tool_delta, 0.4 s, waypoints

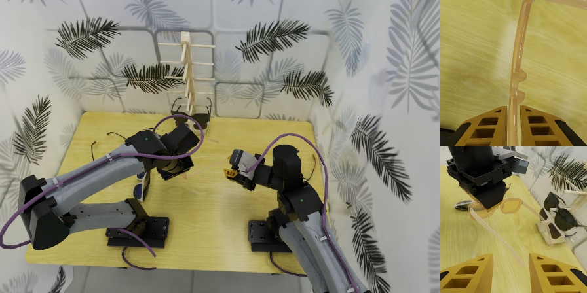R 24 658 335, -84 31 45, 36 -29 88, 27. L -128 725 363, 10 94 33, 91 -22 35, 7. Camera 871, 0 86 52, 100 0 0

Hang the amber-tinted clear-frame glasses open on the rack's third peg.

R507490537484498502501 L505519483503500466493
